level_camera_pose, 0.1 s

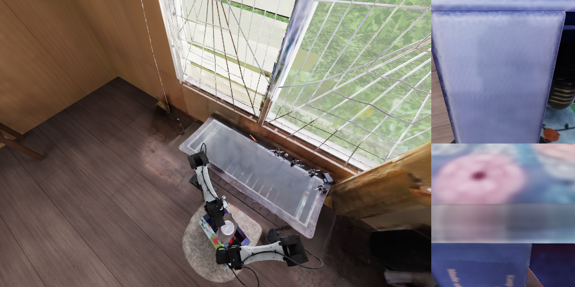R 133 1103 -31, 17 98 9, -61 3 79, 30. L -17 1098 163, -5 100 0, 60 4 -80, 32. Camera 1156, 0 85 52, 100 0 0
R533776242517598509439503579030 L496774291495600500560504420032

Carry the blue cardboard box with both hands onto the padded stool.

R535776243518598512440502580000 L498776292501600504558502419000
